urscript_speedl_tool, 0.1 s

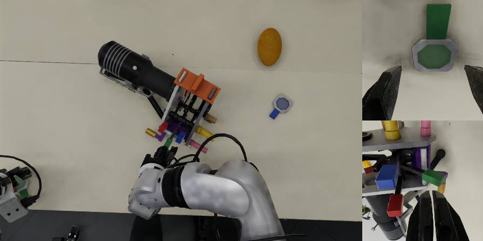R -38 706 113, 15 76 64, -40 63 -66, 0. L -416 822 59, -11 97 23, -88 1 -47, 66. Camera 840, 0 97 25, 100 0 0

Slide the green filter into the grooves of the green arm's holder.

speedl(in_tool([0.000, 0.000, 0.000, 0.00, 0.00, 0.00]), a=5) # right
rq_move(255) # right
speedl(in_tool([0.006, 0.003, 0.004, 0.00, 0.00, 0.00]), a=5) # left
rq_move(46) # left
